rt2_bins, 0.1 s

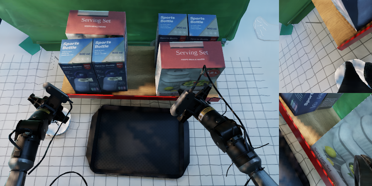R 331 -134 289, 79 38 -48, 61 -56 56, 0. L 318 318 227, 69 9 -72, -40 -78 -49, 19. Camera -2 6 964, 44 1 -90, 1 -100 0

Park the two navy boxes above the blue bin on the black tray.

0 130 133 128 127 128 129 255 130 128 130 127 127 124 205
